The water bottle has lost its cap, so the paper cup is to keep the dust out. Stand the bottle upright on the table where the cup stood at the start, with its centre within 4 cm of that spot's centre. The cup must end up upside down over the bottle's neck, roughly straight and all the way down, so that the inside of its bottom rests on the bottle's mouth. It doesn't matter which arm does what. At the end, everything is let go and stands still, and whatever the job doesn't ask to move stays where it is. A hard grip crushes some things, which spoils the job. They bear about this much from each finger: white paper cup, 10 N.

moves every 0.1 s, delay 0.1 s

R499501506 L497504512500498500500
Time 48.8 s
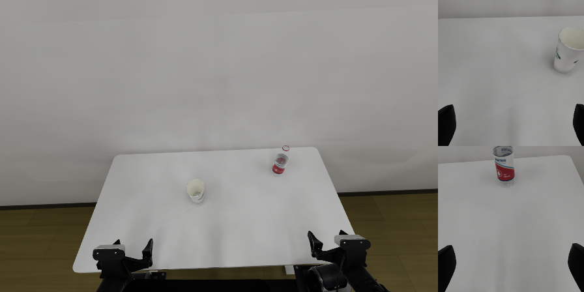C551 R581672296493554584600507503100 L427669292499554584600499502100

R498502513 L494508524500497500500
R498503519501500500500 L489511535500493500500
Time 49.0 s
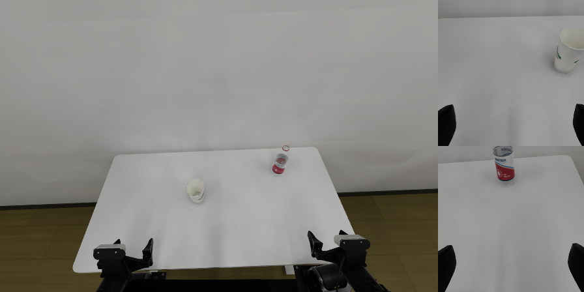C551 R581673296493554584600507504100 L427670293499554584600499502100

R498503524501501499500 L484511539501490500500
R499502524 L483511539501489500500
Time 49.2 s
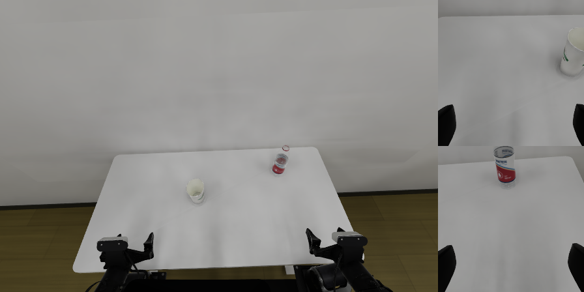C551 R580673299493553584600508504100 L425672298496555583600499506100

R500503526502502499500 L482512538501489500500
R500504527 L481514538502489500500
